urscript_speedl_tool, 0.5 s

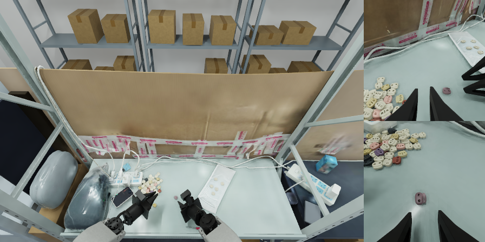R 9 909 346, -52 53 67, 79 0 62, 30. L -116 833 347, 65 22 72, 74 2 -67, 13. Base. Camera 944, 1 71 71, 100 -1 0

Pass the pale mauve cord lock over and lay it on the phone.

speedl(in_tool([0.005, 0.002, 0.034, 0.00, 0.00, -0.01]), a=5) # right
rq_move(169) # right
speedl(in_tool([0.000, 0.000, 0.000, 0.00, 0.00, 0.00]), a=5) # left
rq_move(218) # left
set_base([0.000, 0.000, 0.000])
